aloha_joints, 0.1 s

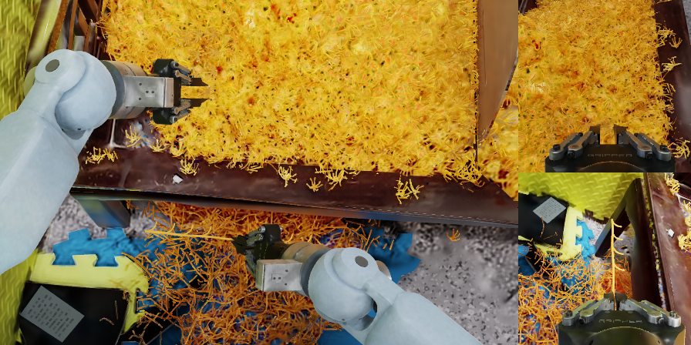R joints -58 74 -9 92 -39 -27 -33, 410 48 -46, 46 45 -77, 89 -23 40, 4. L joints 0 -56 41 -68 -1 4 50, 614 60 101, 25 -52 -82, -90 19 -40, 19. Camera 114 58 1286, 29 -5 -96, -17 -99 0
[0.003, -0.983, 0.707, -1.187, -0.016, 0.067, 0.878, 0.18, -1.013, 1.300, -0.152, 1.613, -0.677, -0.466, -0.580, 0.04]

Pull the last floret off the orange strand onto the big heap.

[0.036, -1.020, 0.679, -1.131, 0.020, 0.032, 0.867, 0.00, -1.032, 1.292, -0.153, 1.544, -0.686, -0.394, -0.508, 0.00]
